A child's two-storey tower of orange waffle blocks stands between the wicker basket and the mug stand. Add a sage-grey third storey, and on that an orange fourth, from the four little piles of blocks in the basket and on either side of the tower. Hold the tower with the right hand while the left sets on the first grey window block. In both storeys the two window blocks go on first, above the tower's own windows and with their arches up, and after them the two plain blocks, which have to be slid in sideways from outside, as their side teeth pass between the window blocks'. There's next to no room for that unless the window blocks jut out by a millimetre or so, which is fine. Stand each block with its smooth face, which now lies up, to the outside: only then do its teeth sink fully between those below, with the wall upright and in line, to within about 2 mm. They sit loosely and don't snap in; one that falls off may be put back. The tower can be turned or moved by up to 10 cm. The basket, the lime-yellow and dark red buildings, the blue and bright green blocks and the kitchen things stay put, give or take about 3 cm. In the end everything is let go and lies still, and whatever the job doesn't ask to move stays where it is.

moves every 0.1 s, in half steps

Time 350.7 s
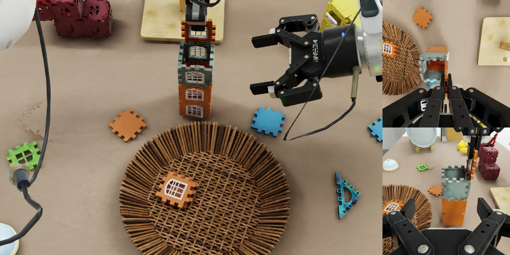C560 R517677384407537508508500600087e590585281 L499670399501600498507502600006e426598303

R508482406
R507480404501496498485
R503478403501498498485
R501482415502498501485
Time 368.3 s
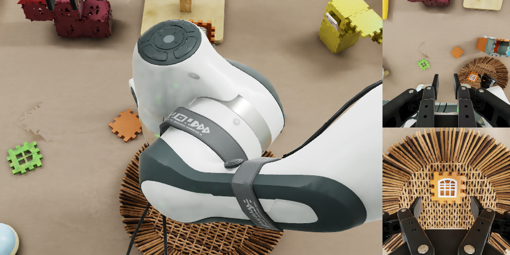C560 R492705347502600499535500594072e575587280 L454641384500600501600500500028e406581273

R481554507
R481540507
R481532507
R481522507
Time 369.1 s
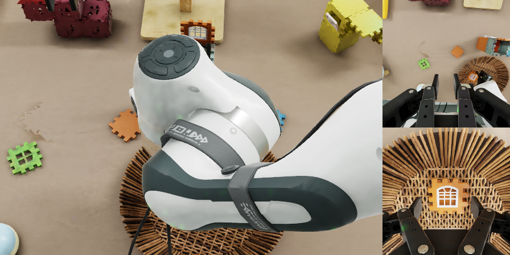C560 R491710347501600500536500593072e573589283 L453641383500600500600500501028e406581273

R489508504
R493504505500500503460
R496500505499500502460
R497496503500500500460
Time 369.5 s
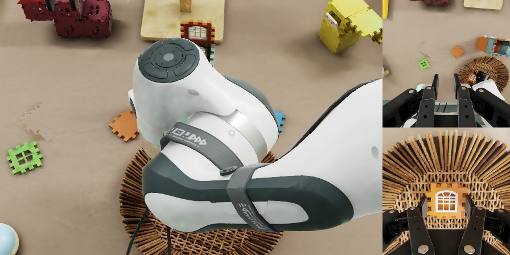C560 R490711348500600500536500593055e573589284 L454641383500600500600500501028e406581273

R499496502500500500460
R500498500500500500460
R501498498498500499460
R501498498498500499460
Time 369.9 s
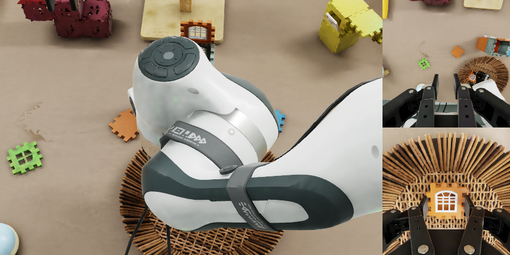C560 R489711348500600500536500593054e573589284 L454641383500600500600500501028e406581273

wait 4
R503490497
R501480498
R500450497499498502490 L506500492
R500422497499498504490 L513500485
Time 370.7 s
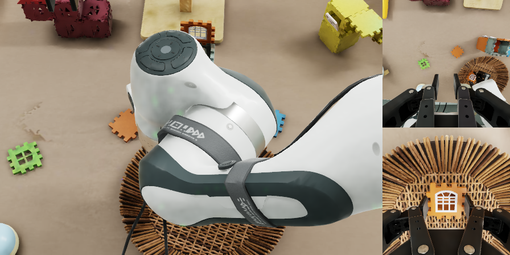C560 R489709349500600500536500593054e573589283 L454641383500600500600500501028e407581273

R499394494501494521490 L534500463
R499376494501490537490 L551500441
R504382495503482562490 L570500416
R510404498507480573490 L583502397
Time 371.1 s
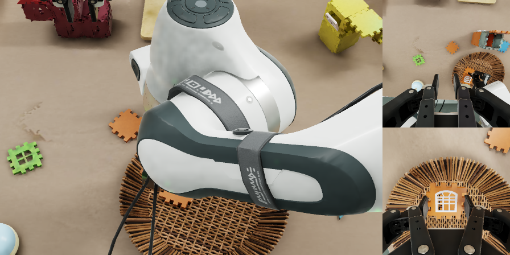C560 R484692349480598495531511594054e577585275 L462641377499600500600501500028e407580271

R520438501512484564490 L558504418
R526460506517486564490 L559504414
R526476506519492549490 L533506442
R522476511518490557490 L546508429
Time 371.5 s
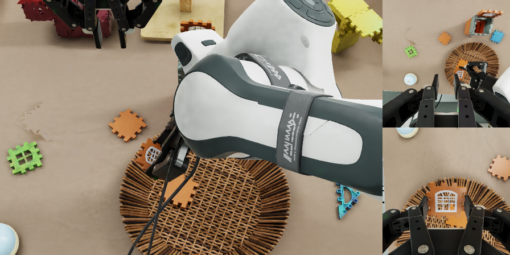C560 R482684348446584494517518597054e581582265 L472640365498600501600502500028e407580265

R525480513518494547490 L535508446
R523472516521494559490 L545508436
R523478514518496547490 L531508453
R519468511520494564490 L539508444
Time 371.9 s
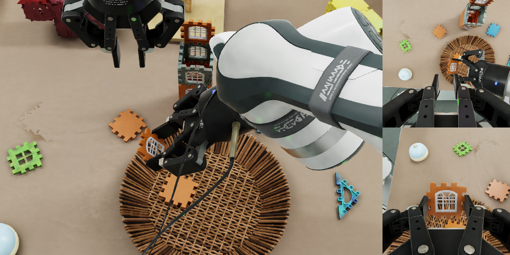C560 R482680350426568496510517598054e582581264 L478640359498600501600502500028e408580263

R516456508524492580490 L534510450
R514446512527492598490 L533512454
R519450518529498597490 L521526468
R521458525528502591490 L511542481
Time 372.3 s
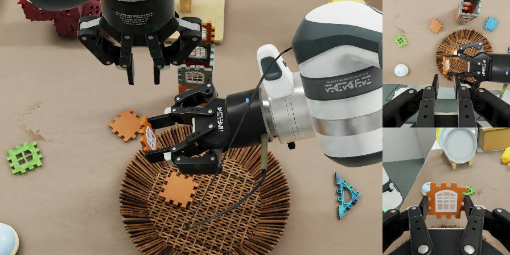C560 R480671350404527495497510599054e584582268 L482642354497600500600503500028e408580261

R516478524523506569490 L505568488499498494500
R515490520519506549490 L504588495501498493500
R513502516511508527490 L504588495501498493500
R511504512507508514490 L504580495502498494500
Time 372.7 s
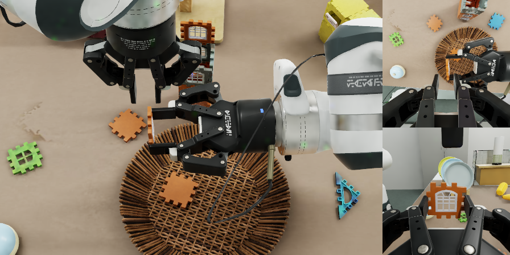C560 R481668351400502495495502600054e584584277 L482652353497600499600503500028e408579261

R512502510506508505490 L507556495502498494500
R512502510506508502490 L508536496504498493500
R515502510504508501490 L507518498504498493500
R515504510504508501490 L508510499504498493500
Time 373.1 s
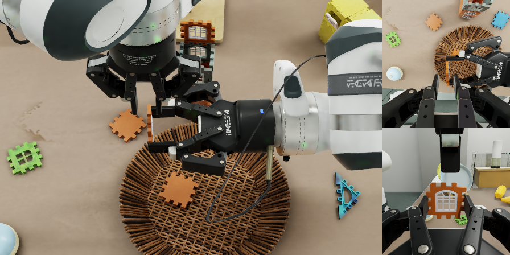C560 R480668352400500496496501600054e584584278 L482657353497600499600503501028e408579261

R515506507503506500490 L507508498504498493500
R512508502 L507506498504498493500
R508508496 L507506498504498493500
R504504495 L503506497
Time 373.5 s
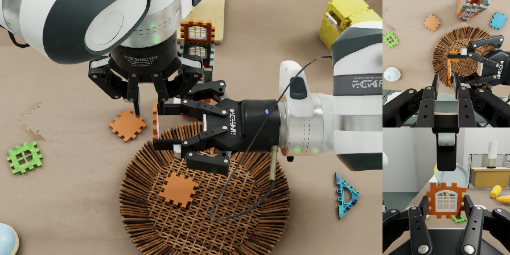C560 R482669353400500499499500600054e585584278 L483657353499600499600501501028e408579260

R499500494 L500504497
R498498496
R498496496
R500498497
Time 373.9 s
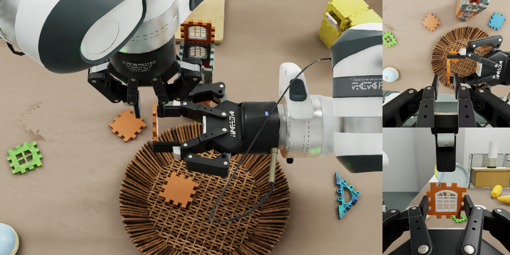C560 R482669353400500498498500600054e585584277 L483658352500600501600500502028e407579259

hold
hold
hold
hold
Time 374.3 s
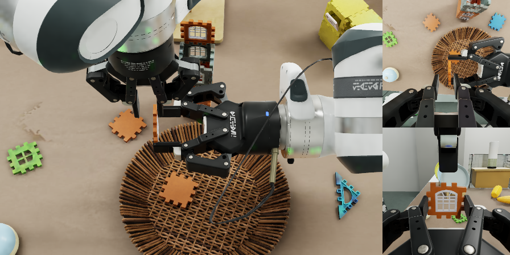C560 R482668352400500498498500600054e585584277 L482658352500600501600500502028e407579259

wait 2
L503508500
L503514500
L503526497
L503538497
L501540498
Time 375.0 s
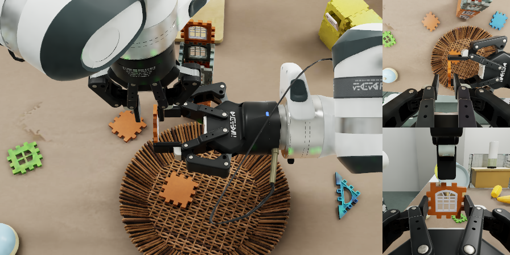C560 R482668352400500498498500600054e585584277 L482661352500600501600500502028e407579259

L503540500
L502530501
L502522501
L502512501
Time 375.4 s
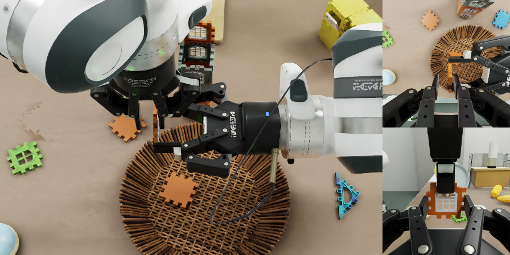C560 R482669353400500499499500600054e585584277 L482665352500600500600500502028e407579259

L503506503
L503504503
L503504503
L504504501
L503504500
L502504501499502502472
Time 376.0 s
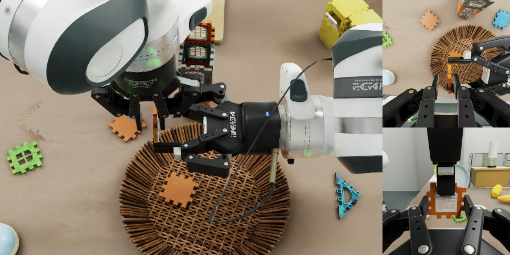C560 R482669353400500499499500600054e585584277 L483665352500600500600500502027e407579259

L502502501499502502472
L502500501500502500474
L496498502499502502490
R502498504 L493498502499500502494
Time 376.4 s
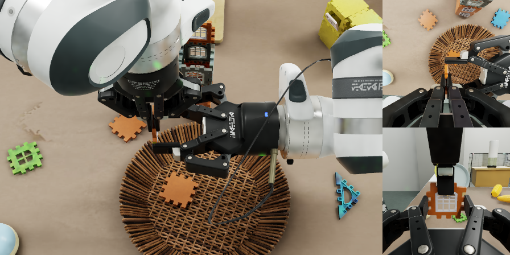C560 R482669352400500499499500600054e585584277 L483666352501600500600499501006e408579260

R502498504 L493498502499500502494
R502498504 L493498502499500502494
R502498504 L493498502
L493498502
L493498502
L494500501
R503500500500500500518 L494500501
R503502500500500500518 L496502499
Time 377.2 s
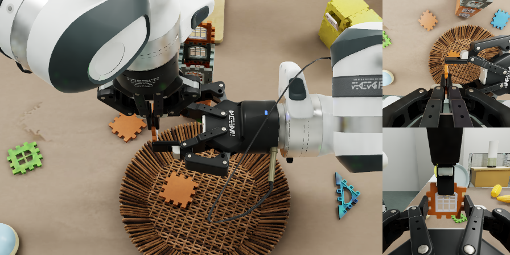C560 R482668353400500499499500600056e585584277 L483665352501600500600499501006e408579260

R503502500500500500518 L494502498
R501502498500500500514
R498502496 L505498497
R498502493 L508496496
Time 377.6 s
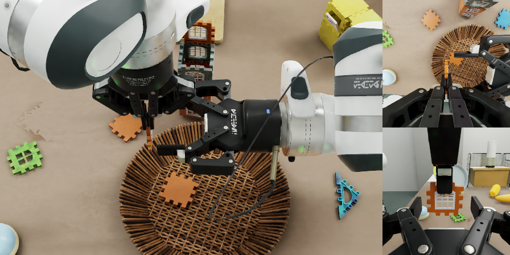C560 R483668354400500499499500600072e585584277 L481666352500600499600500502006e408579260

R496502492 L509496495
R496502492 L509496495
R498502493 L508496496
R498502493 L507496498
R497500495 L503498500
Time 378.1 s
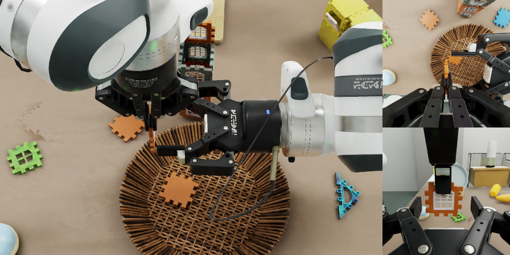C560 R482668353400501499499500600072e585584277 L482666352500600499600500501006e408579260

R497500495
R505500497
R515500497
R540500499
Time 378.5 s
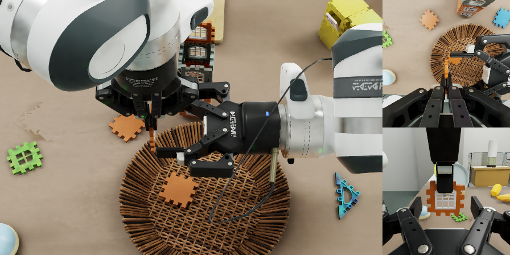C560 R482669353400501499499501600072e585584277 L483666352500600499600500501006e408579260

R564498501
R584494502
R595492501
R579490498
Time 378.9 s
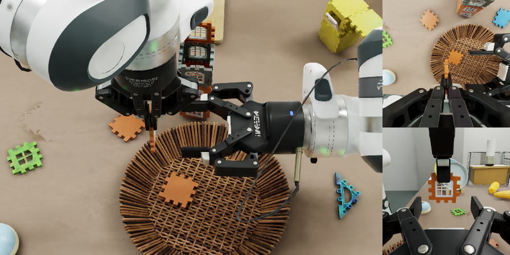C560 R492670354400501499499501600072e587583276 L483665352500600499600500501006e408579260

R562488494
R538488492
R522488492
R515490494
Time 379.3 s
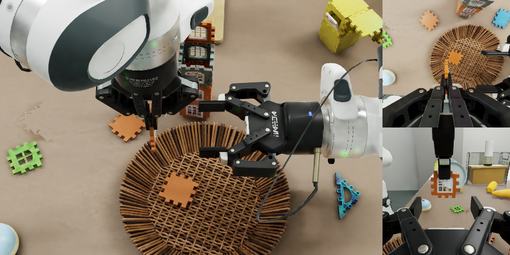C560 R497670353400500499499500600072e588583274 L483665352500600500600500501006e408579260

R511490496
R511492499
R508494499
R506498499
